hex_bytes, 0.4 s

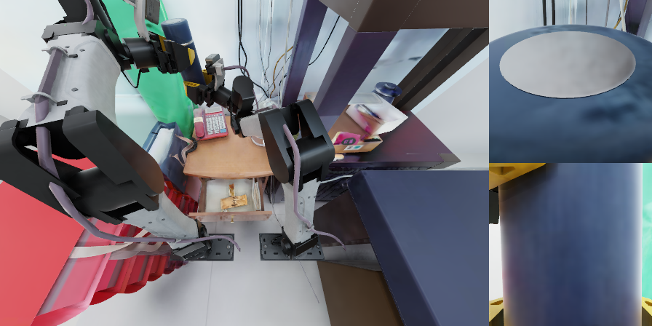R -166 236 461, -87 -32 37, 38 3 92, 66. L -169 160 463, 73 18 65, 67 -7 -74, 65. Camera 914, 0 85 52, 100 1 0

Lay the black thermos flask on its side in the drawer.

78D7807588546AB892BBF7358347D0846834691BDF
